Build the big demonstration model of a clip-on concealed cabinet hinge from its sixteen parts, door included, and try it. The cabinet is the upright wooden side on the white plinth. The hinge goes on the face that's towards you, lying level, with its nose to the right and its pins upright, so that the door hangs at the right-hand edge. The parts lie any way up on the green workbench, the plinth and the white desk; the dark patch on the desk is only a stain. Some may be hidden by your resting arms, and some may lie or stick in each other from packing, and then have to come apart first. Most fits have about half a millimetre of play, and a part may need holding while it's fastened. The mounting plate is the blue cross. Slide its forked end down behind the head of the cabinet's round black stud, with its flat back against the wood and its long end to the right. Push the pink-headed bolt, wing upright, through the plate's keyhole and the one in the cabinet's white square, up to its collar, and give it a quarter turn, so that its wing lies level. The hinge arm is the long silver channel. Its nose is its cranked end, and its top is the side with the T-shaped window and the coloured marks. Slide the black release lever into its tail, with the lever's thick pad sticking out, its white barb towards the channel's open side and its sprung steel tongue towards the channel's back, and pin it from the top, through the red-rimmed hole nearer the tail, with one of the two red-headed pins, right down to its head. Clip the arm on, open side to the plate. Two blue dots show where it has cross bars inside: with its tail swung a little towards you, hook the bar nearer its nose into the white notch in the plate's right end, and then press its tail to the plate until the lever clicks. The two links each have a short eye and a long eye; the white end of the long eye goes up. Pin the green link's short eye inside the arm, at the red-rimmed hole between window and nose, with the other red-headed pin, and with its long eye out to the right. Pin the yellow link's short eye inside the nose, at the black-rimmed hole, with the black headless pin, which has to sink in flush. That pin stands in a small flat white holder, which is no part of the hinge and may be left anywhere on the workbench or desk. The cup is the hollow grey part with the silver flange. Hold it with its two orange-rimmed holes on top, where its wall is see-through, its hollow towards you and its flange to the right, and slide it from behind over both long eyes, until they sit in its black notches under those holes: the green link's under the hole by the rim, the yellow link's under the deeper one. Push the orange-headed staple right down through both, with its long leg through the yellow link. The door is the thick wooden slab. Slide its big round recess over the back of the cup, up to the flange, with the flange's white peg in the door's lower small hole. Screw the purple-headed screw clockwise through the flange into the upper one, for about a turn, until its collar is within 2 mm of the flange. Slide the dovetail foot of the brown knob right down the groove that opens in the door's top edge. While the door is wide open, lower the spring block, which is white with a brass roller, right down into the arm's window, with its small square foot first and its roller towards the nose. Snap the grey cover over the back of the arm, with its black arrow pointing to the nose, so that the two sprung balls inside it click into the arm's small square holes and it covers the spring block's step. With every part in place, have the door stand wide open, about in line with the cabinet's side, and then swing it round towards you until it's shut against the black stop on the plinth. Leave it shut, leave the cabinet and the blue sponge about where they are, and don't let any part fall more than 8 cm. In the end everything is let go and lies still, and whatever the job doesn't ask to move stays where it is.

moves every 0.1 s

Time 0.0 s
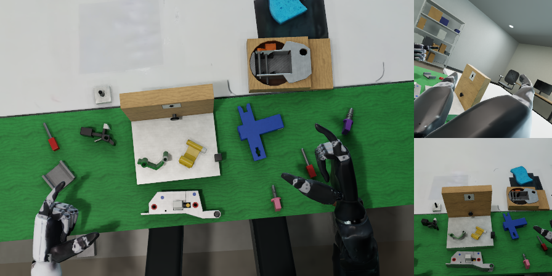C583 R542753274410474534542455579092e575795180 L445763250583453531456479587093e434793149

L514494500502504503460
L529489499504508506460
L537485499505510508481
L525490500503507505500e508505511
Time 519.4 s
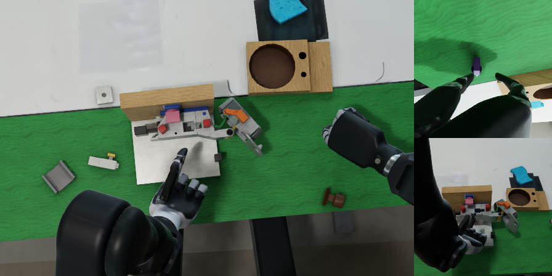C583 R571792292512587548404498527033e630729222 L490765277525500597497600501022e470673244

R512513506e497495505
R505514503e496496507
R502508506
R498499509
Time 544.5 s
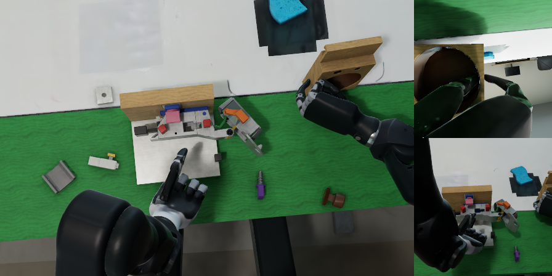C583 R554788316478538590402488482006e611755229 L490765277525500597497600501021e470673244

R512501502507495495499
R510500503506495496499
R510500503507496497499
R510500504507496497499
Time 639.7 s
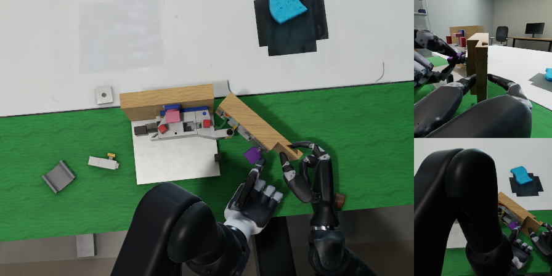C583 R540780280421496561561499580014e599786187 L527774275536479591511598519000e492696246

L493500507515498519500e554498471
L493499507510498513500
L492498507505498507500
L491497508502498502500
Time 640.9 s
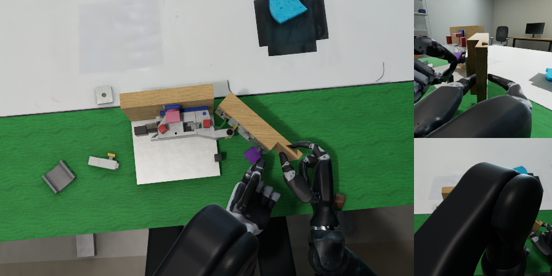C583 R539780280420496561561499580014e599786187 L527776275538475589498596528000e504696239

Re499500500 L497496503e506496495
L500496501
L501496498
L501497499
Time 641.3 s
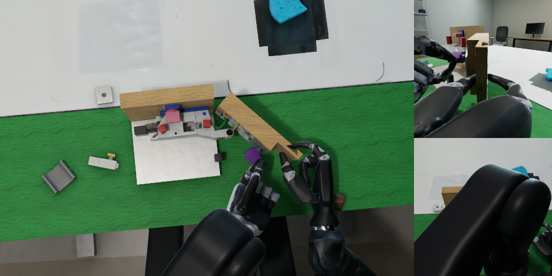C583 R539780280420496561561499580014e599786187 L527776274537475589497596528000e506696238

L502497500
L501496501
L500496501
L500496502
L501496501
L501496501
L501496501
L501496501
L500496502
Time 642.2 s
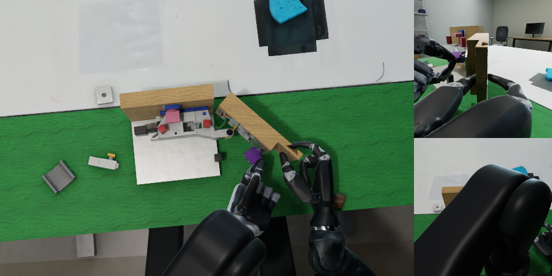C583 R540780280421496561561499579014e599786187 L527775274537475590497596528000e506696238

L501497501
hold
hold
hold
L500498501
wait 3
L500500500500500500540
L500500500500500500540
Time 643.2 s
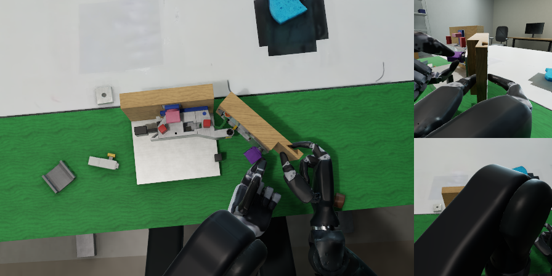C583 R540780280421496561561499579014e599786187 L527775274537474589497596529020e506696237

L500500501500500500536
L499500501500500500516
L500500501500500500509
hold
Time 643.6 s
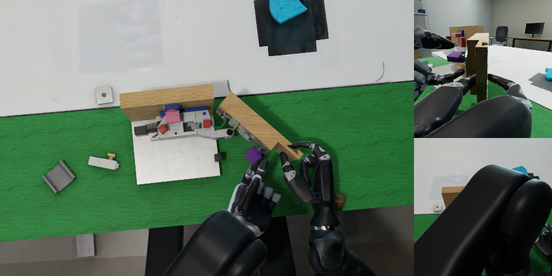C583 R540780280421496561561499579014e599786187 L527775274537474589497596529043e506695237

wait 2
L497501501494501502500
L495501502489502503500
L492497504488502503500
L492497504488501502500e491474496
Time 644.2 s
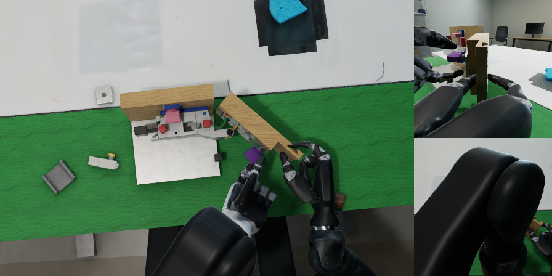C583 R540780280421496561561499579014e599786187 L525776275540488591493599516043e502689238

L492497503488501503500e492474495
L493496504489502504500
L495495504488501496500
L498495505488500489500
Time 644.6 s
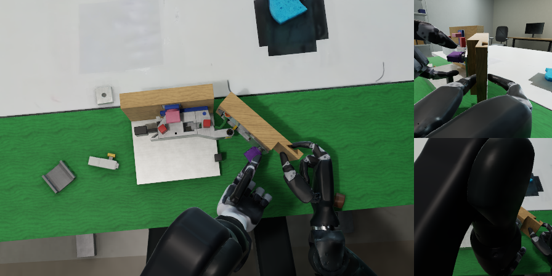C583 R540780280421496561561499579014e599786187 L524775275543504590494600499043e496682239

L497497504488499486500
L496500502487498485500
L496502501486498485500
L497502501487499485500e447509521
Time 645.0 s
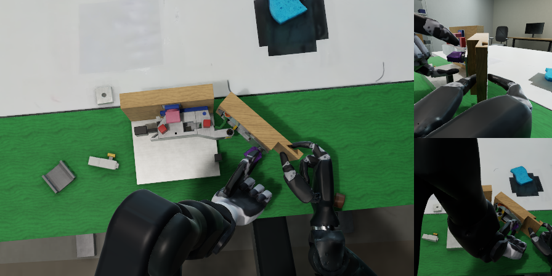C583 R540780280421496561561499579014e599786187 L523774276544510589513598483043e481681245

L497501502487499485500e444514520
L496502502486498484500
L497502502486498485500
L497502501486498485500
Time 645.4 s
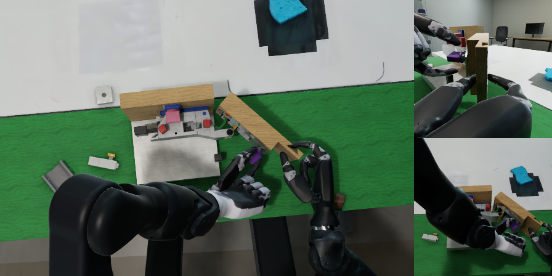C583 R540780280421496561561499579014e599786187 L523774276546517587531589466043e464685250

L498502501487499485500e453524509
L497502502487499485500e451529508
L496503502486498484500
L497503502486499485500
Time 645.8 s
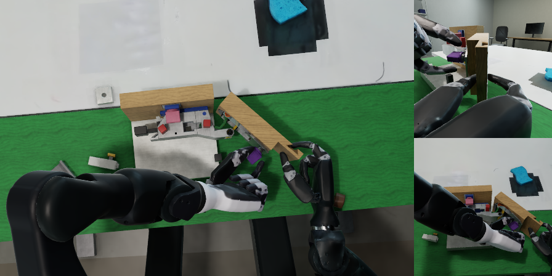C583 R540780280421496561561499579014e599786187 L523774276550523583547574451043e448694252

L497503501487499485500
L498503501487499485500e460540499
L497504501487499486500e459545497
L496504502486498485500
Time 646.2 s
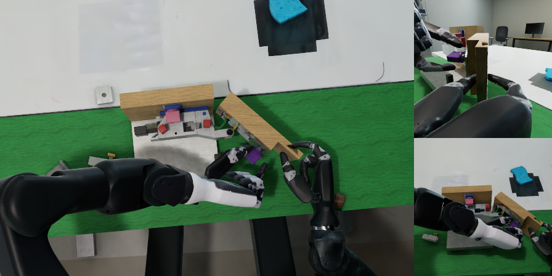C583 R540780280421496561561499579014e599786187 L523774276555527579559554440043e436706252

L496505502486498485500
L498504501486499485500
L498505500487499485500e477546491
L498505501487499485500e477550488
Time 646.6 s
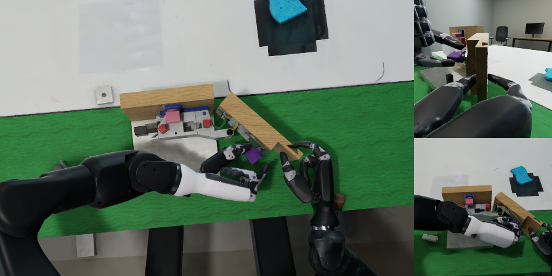C583 R540780280421496561561499579014e599786187 L523773276561528574567530432043e429719251

L496506501486498485500
L496506501486498485500
L498504500492499491500e492529491
L499504499497499497500e495518494
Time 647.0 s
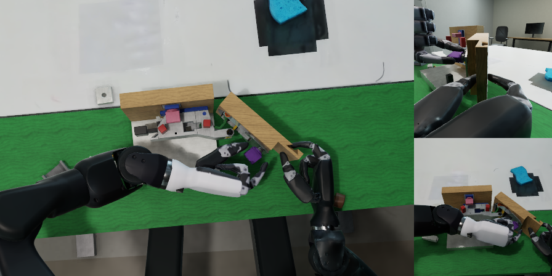C583 R540780280421496561561499579014e599786187 L522774277564529571571511431043e425731247

L500502498
hold
hold
hold
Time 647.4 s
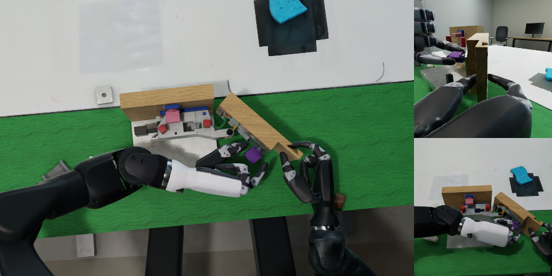C583 R540780280421496561561499579014e599786187 L522775277564529571572510431043e425732247

hold
hold
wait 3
L500501499500500500491
L501501498500501500491
